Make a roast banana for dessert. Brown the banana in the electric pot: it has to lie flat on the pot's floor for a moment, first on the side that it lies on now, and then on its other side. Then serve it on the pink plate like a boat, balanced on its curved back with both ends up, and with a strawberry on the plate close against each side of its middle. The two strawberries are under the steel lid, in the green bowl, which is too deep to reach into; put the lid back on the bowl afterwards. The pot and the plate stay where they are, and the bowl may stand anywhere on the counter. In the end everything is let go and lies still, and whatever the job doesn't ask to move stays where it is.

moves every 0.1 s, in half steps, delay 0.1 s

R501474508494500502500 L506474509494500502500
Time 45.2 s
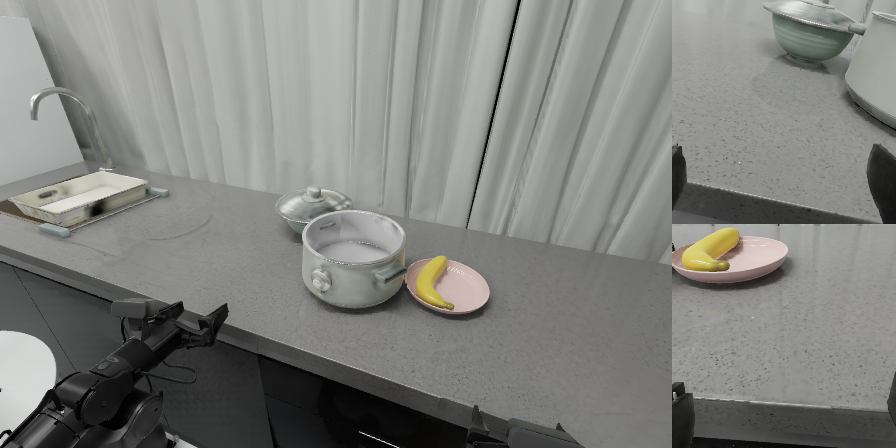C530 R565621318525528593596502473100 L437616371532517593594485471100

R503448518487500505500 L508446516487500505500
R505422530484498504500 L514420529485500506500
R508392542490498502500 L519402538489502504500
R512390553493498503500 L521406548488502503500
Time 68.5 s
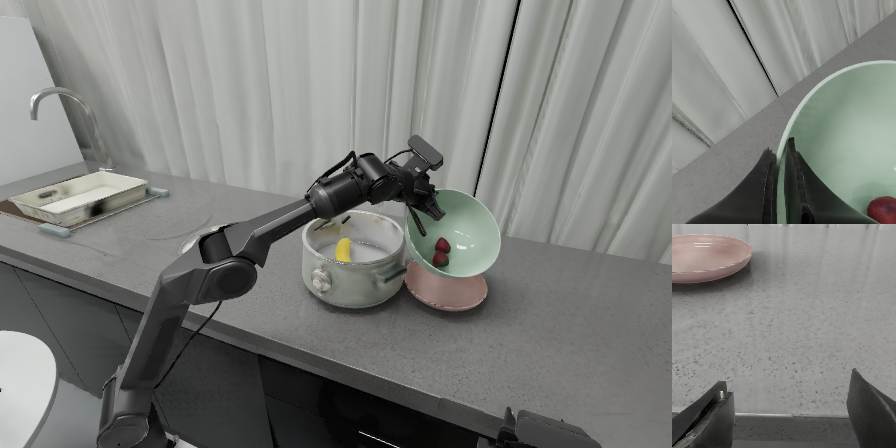C530 R571619317536529589593496464058 L554574408565541564549542424006

L557484443531526507495
L539472459526520500495
L533468463525518499495
L530460467525516499495
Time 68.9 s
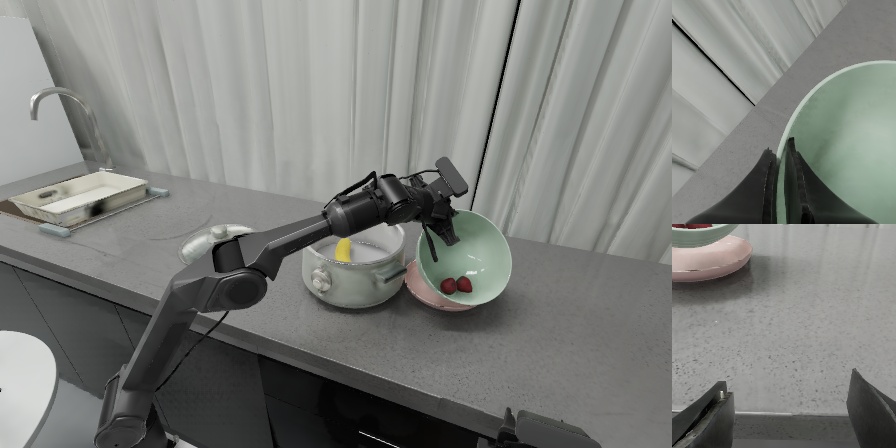C530 R571619317536530589593496464058 L563581401568541560534555424006

L529458465525516499495
L525456466522516496495
L521452470521514494495
L516446476520512492495
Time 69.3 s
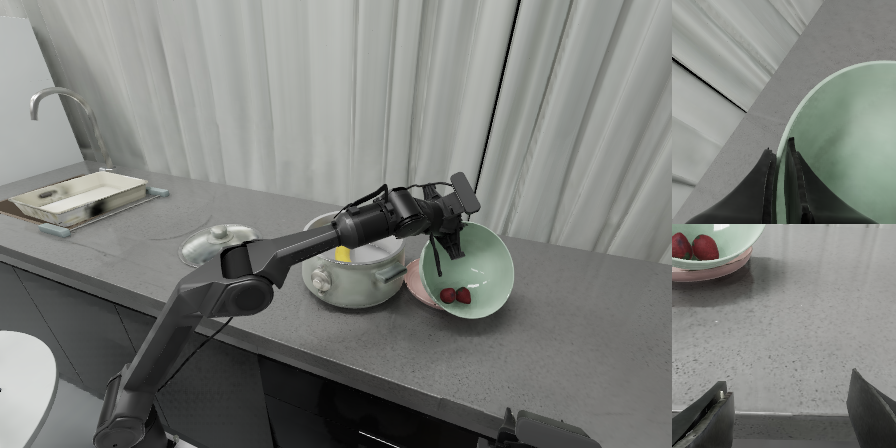C530 R571619317536530589593496464058 L567585398569542559524563427006

L515446479521512494495
L515452479519512494495
L516458481519512494495
L516462481518510497495
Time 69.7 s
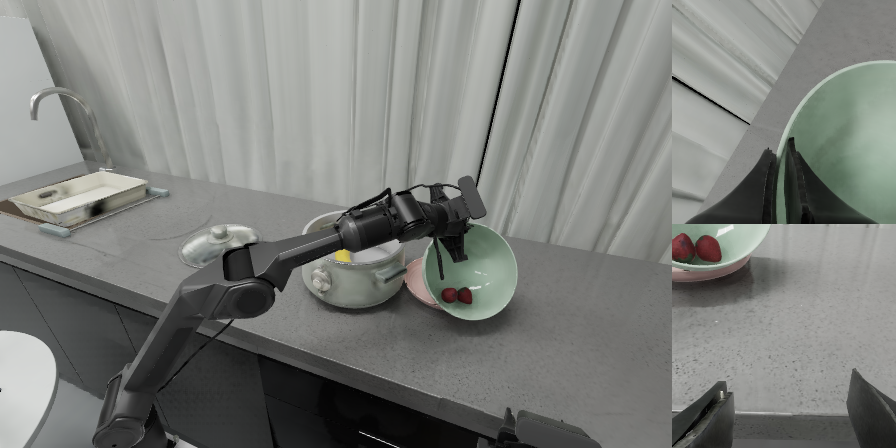C530 R571619317536530589593496464058 L569585396571539558520569430006

L514464481516510496495
L509464484513508495495
L504462488509506494495
L503460490508504493495
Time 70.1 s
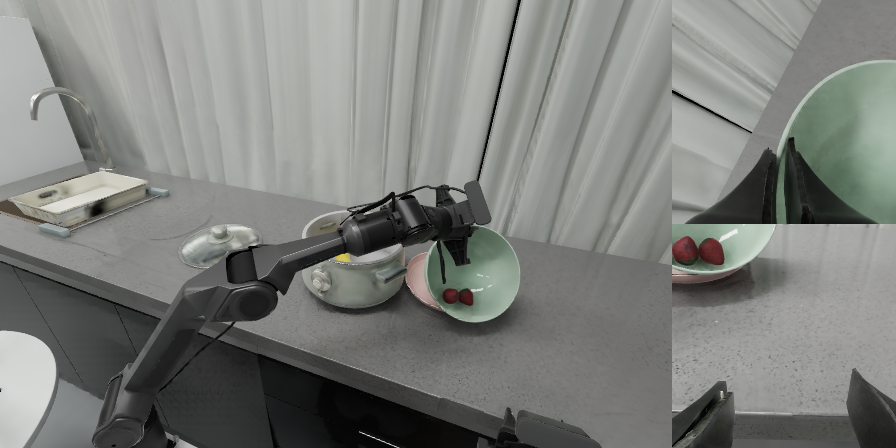C530 R571619317536530589593496464058 L571585395572538558516572433006

L501460491508504493495
L501462491505504491495
L501464491505504491495
L499466492503502492495
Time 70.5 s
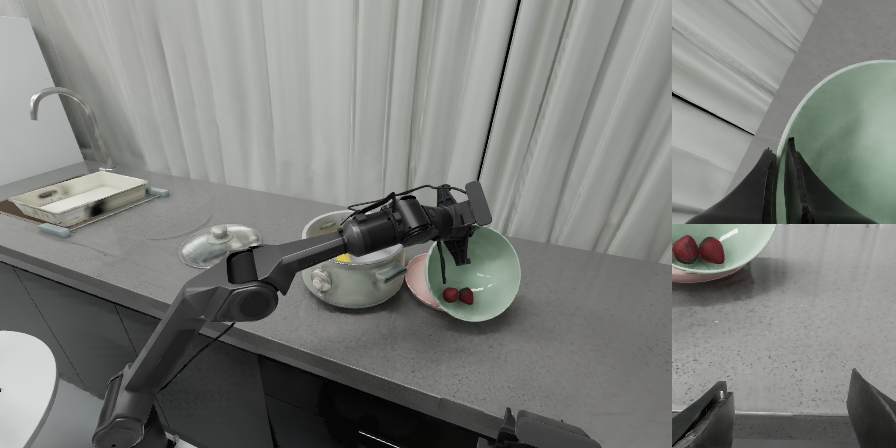C530 R571619317536530589593496464058 L571584395573536558516574434006

L499472492502502493495
L500478494
L497480497
L497482499
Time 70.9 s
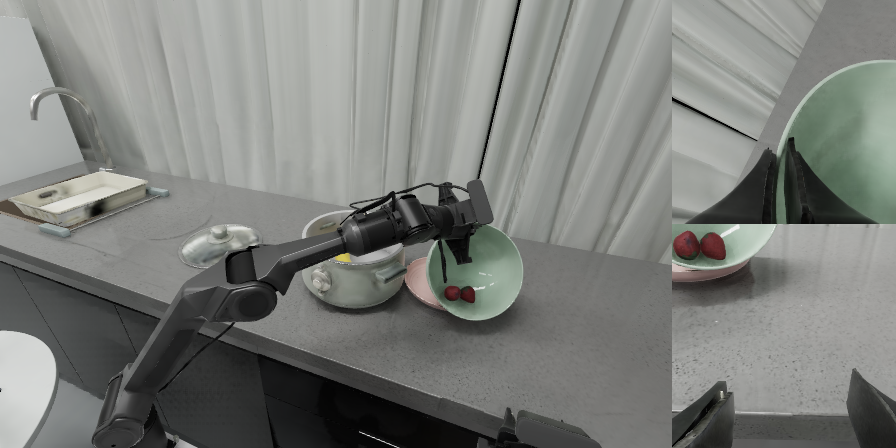C530 R571619317536530589593496464058 L572583394574535558516574435006

L497488499
hold
hold
L501504502
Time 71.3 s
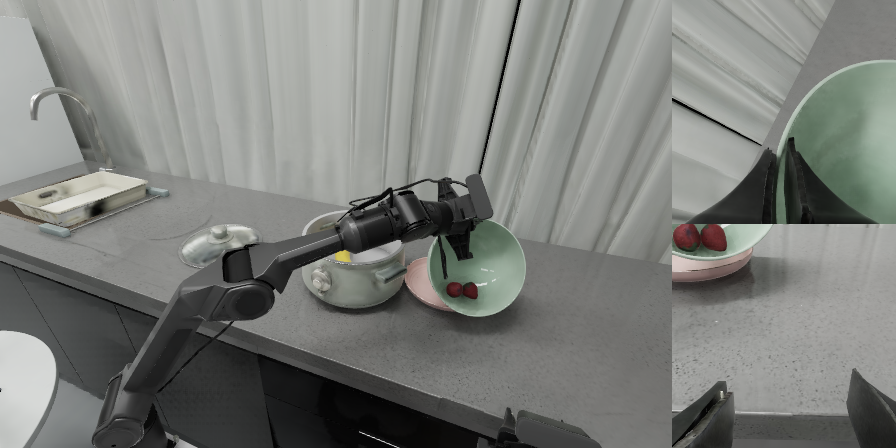C530 R571619317536530589593496464058 L571580393575533557517574435006

L501504502
L501504502
L501504502
L499504503
L501504502
L501504502
hold
L500500489511498506495
L501498476522498513495
L503498464531498518495
L500496457534498521495
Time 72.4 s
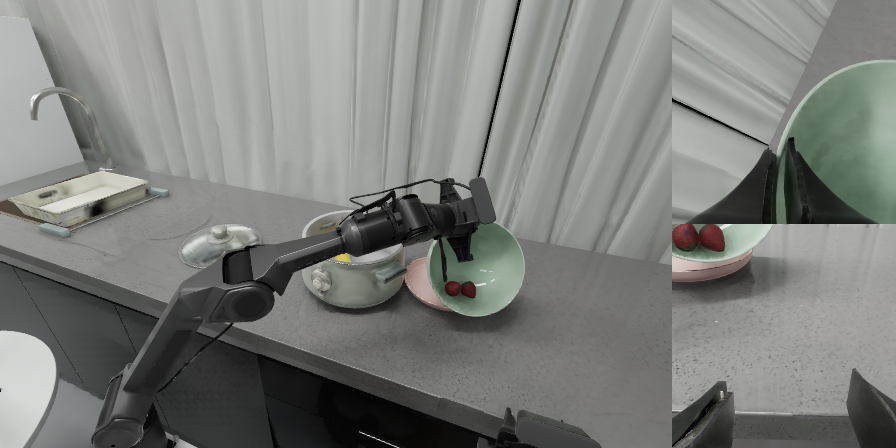C530 R571619317536530589593496464058 L572580392574531560515579440006

L496494458536496520495
L494492464535494518495
L493492471533494517495
L491494478528492517495
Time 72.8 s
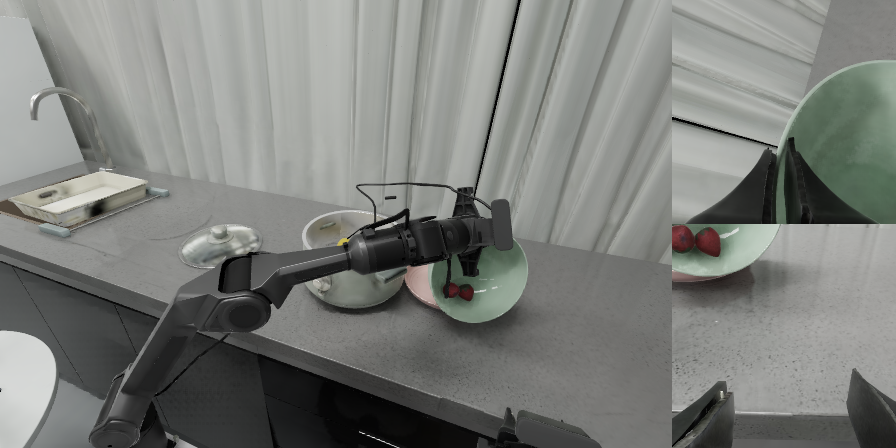C530 R571619317536530589593496464058 L574580384573526563506590456006

L491498482526490516495
L490500487524490516495
L490506487524490516495
L493512488524488516495
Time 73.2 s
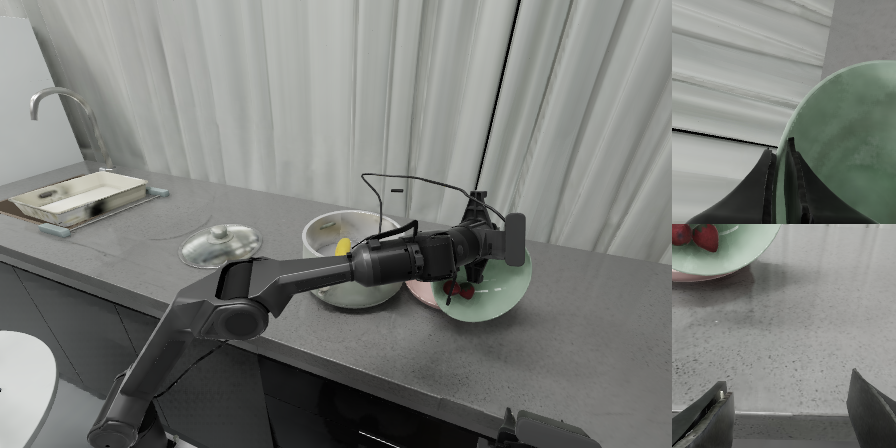C530 R571619317536530589593496464058 L575578378572522566501594467006

L494516490524488518495
L494518490523488519495
L491516493522490517495
L490512496524490516495
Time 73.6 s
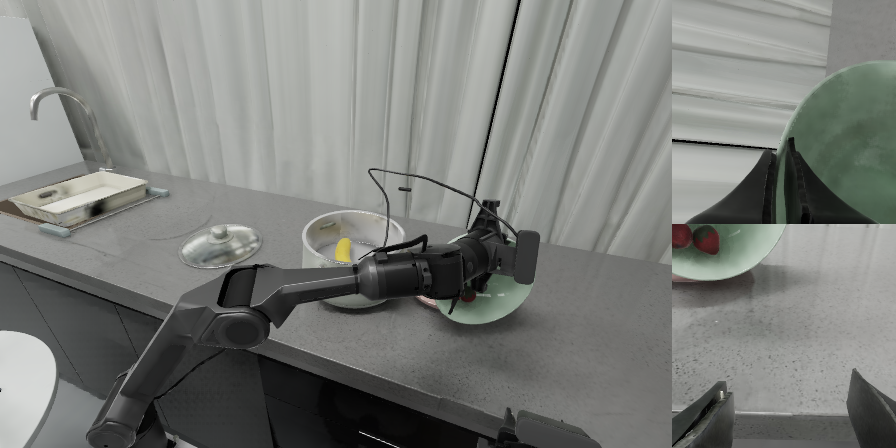C530 R571619317536530589593496464058 L577579374572519567496597476006

L488510496524490516495
L490510496521490515495
L490512496521490515495
L488514498522490517495
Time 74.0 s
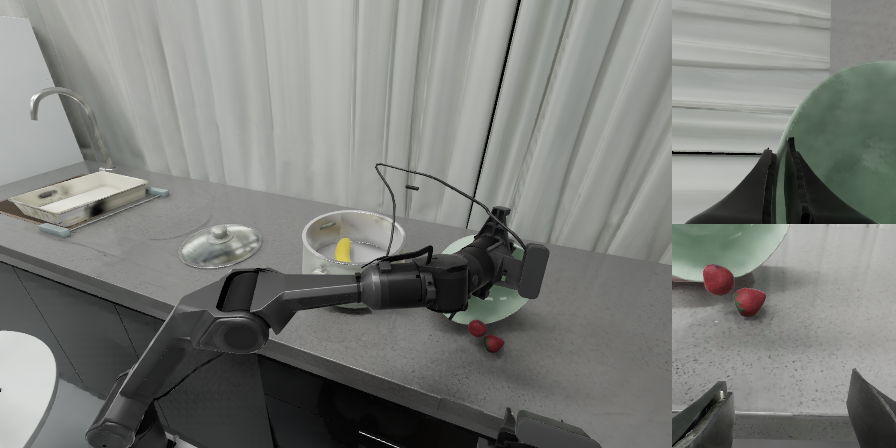C530 R571619317536530589593496464058 L578579370573516566492598484006

L488516498523490519495
L487516499524490518495
L487516499524490516495
L488516498524490516495
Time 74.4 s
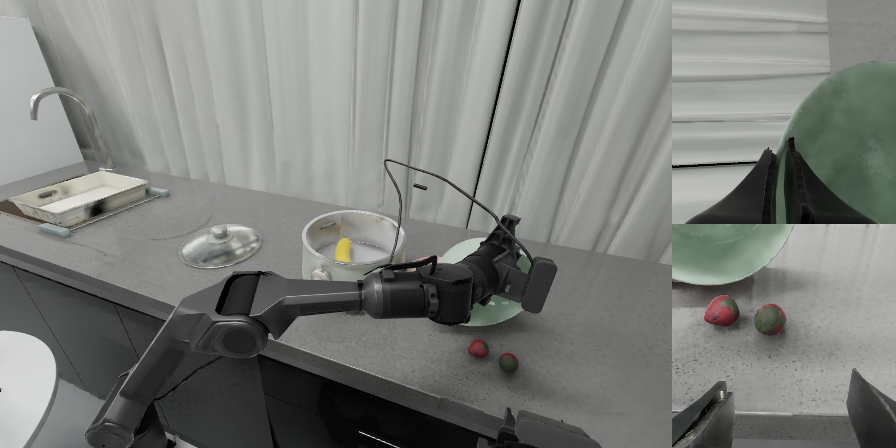C530 R571619317536530589593496464058 L579581367574515566487599492006

L488510498523490515495
L488510496524492516495
L488512496526492516495
L487514499526492516495
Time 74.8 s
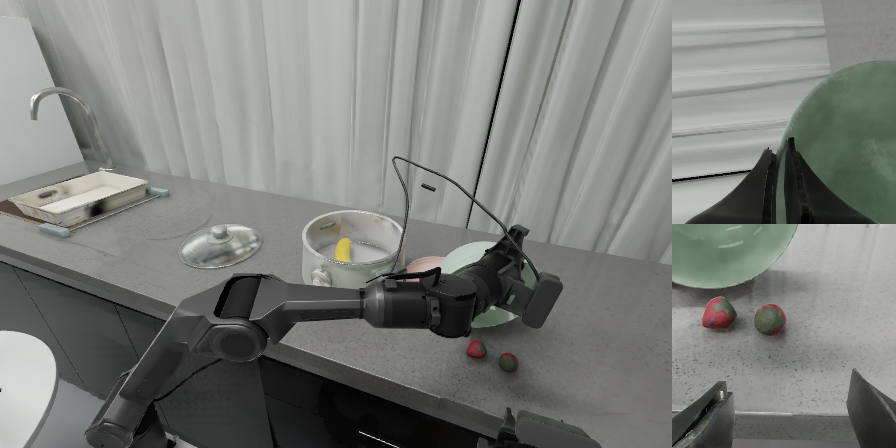C530 R571619317536530589593496464058 L580583364575514564482598500006

L486508497526492516495
L487504499525492514495
L486494501527492513495
L487488505529494512495
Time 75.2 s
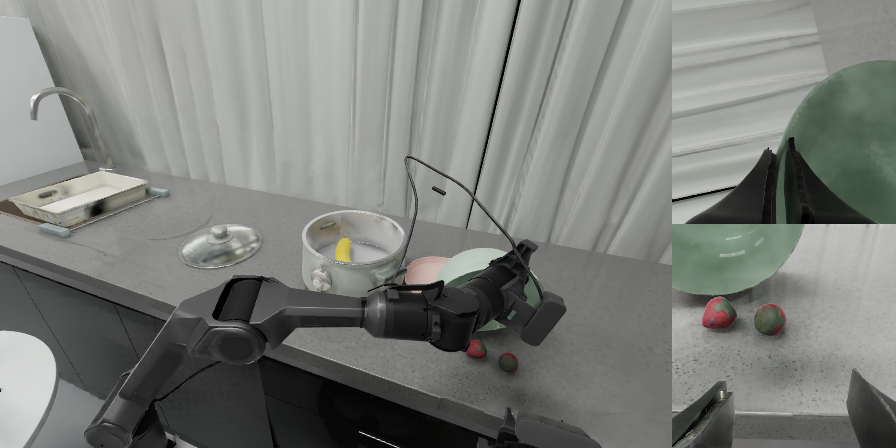C530 R571619317536530589593496464058 L581586361577514562476597508006

L487474520523492510495
L487460533520490507495
L482462537515488505495
L480476536512484504495
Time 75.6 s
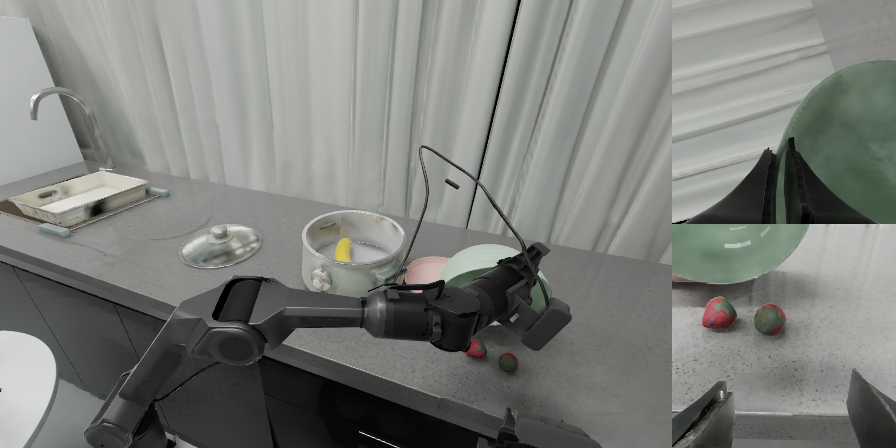C530 R571619317536530589593496464058 L583583358580511559474595517006

L477494535509482505495
L478494530508482503495
L479494528508482503495
L479494528508482503495
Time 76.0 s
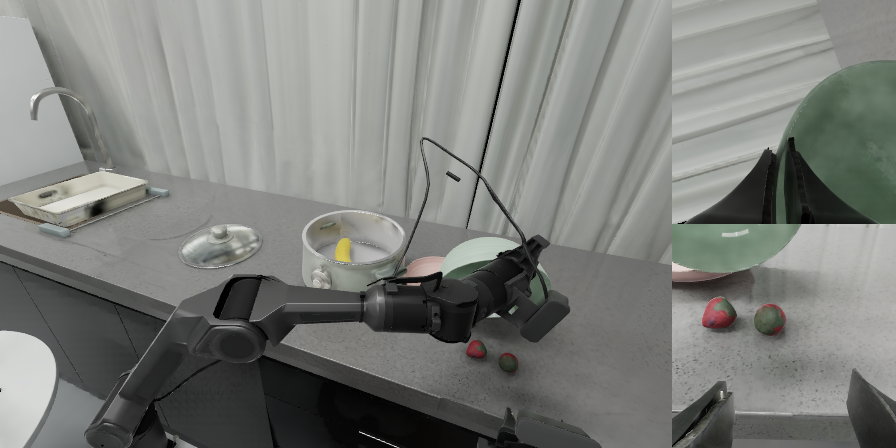C530 R571619317536530589593496464058 L583581360580511559474595518006

L480496525508484503495
L483500522506486504495
L489502515503490503495
L493502509
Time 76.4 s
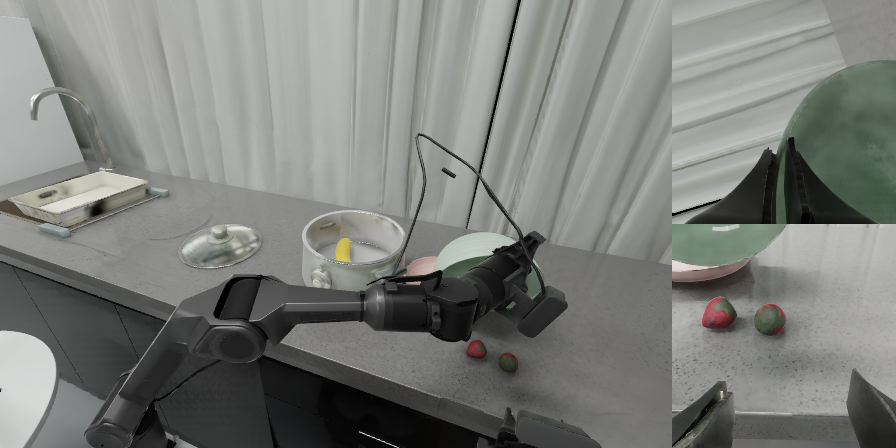C530 R571619317536530589593496464058 L581580363577510563472594519006

L497502503
hold
hold
hold
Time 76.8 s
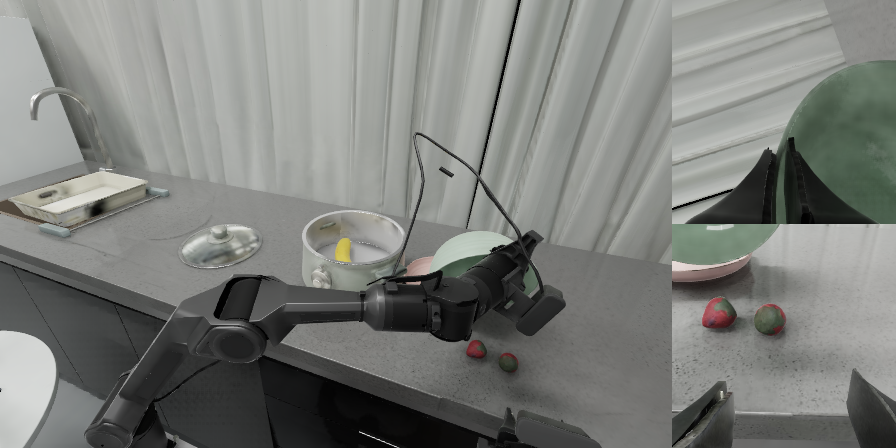C530 R571619317536530589593496464058 L580580363576510565471594519006

R504476511494500502500 L490486517487496490495
R506452521489500504500 L479472534475492480495
R511438532485500506500 L470462549466490473495
R513438538483500507500 L461450559461486468495
R518446545481500507500 L457444560461486466495
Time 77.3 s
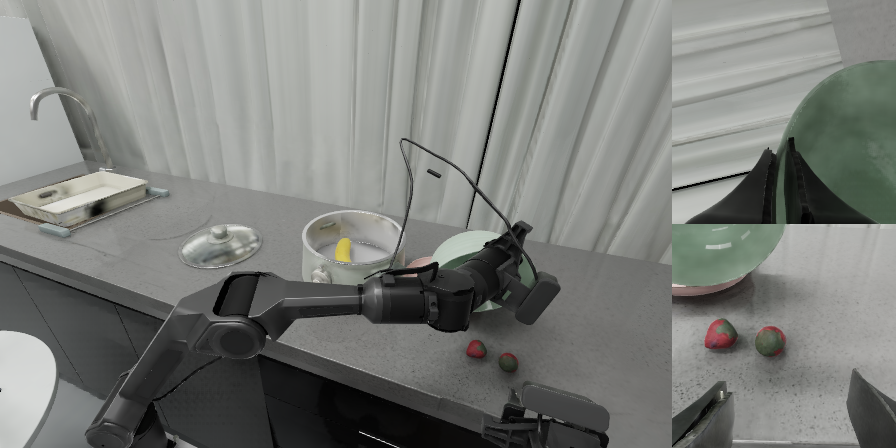C530 R572611320535535587593496464058 L578579368574512567478597507006

R520452550481500507500 L456444558460486464495
R518464557480500508500 L458450556460488464495
R517472564480498508500 L460454552462490463495
R507496566475498512500 L461456554462490463495
